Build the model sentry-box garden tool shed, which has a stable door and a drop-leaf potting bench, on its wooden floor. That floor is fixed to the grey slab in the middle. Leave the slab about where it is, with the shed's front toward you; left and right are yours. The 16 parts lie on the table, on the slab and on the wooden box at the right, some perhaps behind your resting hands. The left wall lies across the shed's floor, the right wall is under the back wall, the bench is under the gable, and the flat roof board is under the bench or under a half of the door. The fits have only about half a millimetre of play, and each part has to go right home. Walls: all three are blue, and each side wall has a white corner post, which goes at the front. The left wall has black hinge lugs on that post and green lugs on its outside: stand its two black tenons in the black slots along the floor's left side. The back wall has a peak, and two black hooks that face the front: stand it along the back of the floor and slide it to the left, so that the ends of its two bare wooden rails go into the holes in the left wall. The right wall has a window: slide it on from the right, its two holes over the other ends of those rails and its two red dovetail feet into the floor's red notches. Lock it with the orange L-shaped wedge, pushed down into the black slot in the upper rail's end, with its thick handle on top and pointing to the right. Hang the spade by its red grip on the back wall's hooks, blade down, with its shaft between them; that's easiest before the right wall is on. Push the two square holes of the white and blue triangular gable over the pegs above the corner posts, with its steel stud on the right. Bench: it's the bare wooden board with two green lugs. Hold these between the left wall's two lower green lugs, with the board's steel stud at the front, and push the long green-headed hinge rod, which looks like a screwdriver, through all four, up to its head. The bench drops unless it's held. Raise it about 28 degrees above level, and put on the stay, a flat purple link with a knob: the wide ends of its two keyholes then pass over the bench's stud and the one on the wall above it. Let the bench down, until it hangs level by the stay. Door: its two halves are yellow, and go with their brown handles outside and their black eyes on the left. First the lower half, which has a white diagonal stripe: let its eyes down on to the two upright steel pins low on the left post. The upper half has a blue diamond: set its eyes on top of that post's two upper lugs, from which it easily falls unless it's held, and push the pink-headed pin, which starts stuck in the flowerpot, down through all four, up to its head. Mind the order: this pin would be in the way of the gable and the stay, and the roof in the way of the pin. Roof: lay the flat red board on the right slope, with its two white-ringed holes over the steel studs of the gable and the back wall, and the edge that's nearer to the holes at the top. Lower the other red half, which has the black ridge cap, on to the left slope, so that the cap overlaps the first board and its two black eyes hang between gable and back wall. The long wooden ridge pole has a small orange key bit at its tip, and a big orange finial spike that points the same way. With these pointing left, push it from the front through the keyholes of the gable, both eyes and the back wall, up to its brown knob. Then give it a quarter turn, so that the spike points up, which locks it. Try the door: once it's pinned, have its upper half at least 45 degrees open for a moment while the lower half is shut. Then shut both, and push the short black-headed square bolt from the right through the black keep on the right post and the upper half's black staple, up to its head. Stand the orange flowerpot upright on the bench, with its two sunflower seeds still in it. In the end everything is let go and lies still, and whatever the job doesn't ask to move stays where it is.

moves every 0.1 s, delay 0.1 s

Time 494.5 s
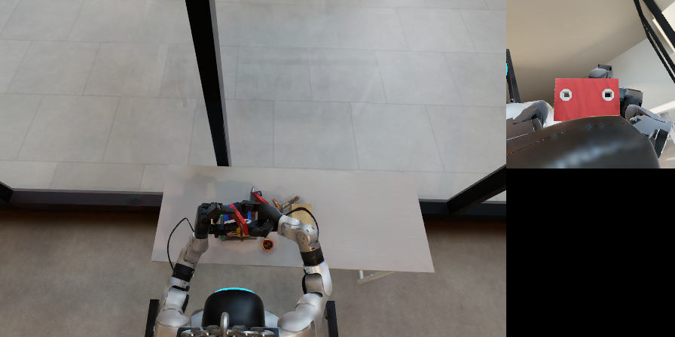C563 R496712317421445473449535579092e550724273 L488709316599487507485407534053e446735262

R493493495501500501500
R496497497
R497499498
R498499498
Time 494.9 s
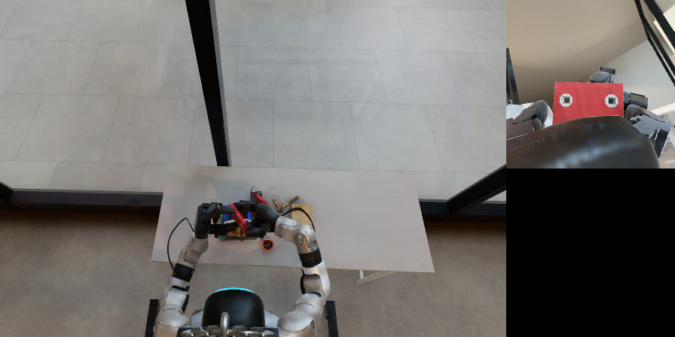C563 R494710316421445473450533580092e548725273 L488709316599487507485407534053e446735262

R499500498
R499499498
R499500498
hold
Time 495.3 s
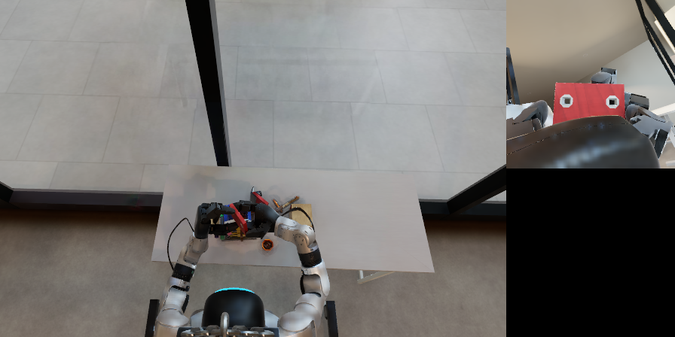C563 R494709315421445473449533580092e548725273 L488709316599487507485407534053e446735262

hold
R500501500500500500460
R500500500500500500460
R500500500500500500460
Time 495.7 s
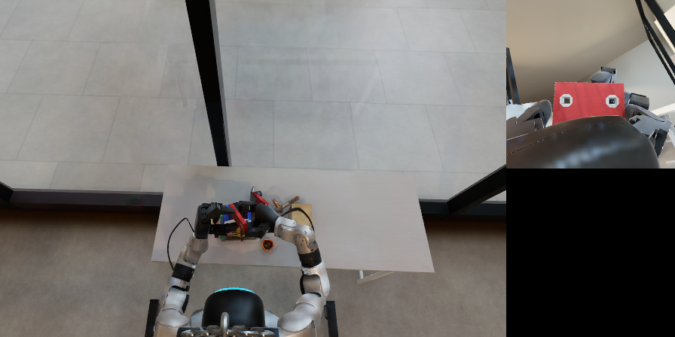C563 R494710315421445473449533580085e548725273 L488709316599487507485407534053e446735262

R500500500500500501460
R500500500500500501460
R500500500500500500460
hold
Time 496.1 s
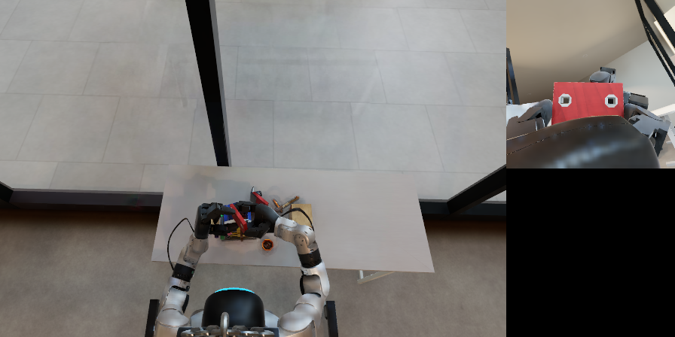C563 R494710315421444473449533580083e548725273 L488709316599487507485407534052e446735262

hold
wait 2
L499500501499500501520
L499500501499500500520
L499500501500500500517
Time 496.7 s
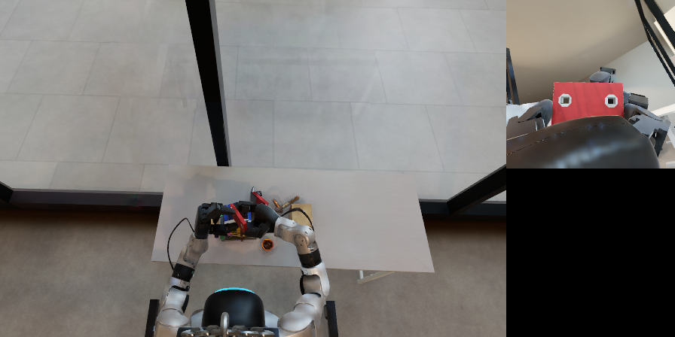C563 R494710315421444473449533580083e548725273 L488709316599487507485407534054e446735262

L501500498501501500511
L501500498501501500508
L501499499501500500506
L501500499501500500505
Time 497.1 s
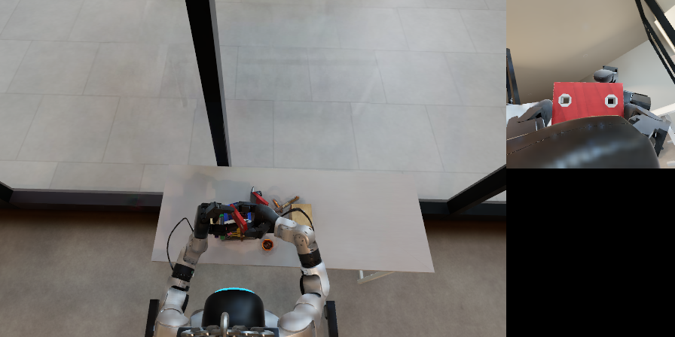C563 R493710315421444473449533579083e548725273 L487709316599487507485407535061e446735262

L501500499500500500505
L500500499500500500505
L500500500500500500505
L500500500500500501505
